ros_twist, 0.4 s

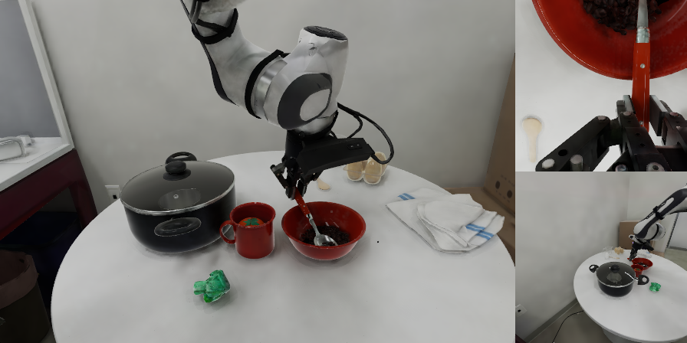R 719 -92 79, 17 23 -96, -81 59 0, 16. Camera 133 -361 429, 77 48 -42, 50 -86 -6

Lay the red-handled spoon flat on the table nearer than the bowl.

twist: {linear: {x: 0.007, y: 0.007, z: 0.041}, angular: {x: -0.02, y: 0.02, z: 0.00}}
gripper: {position: 0.000}
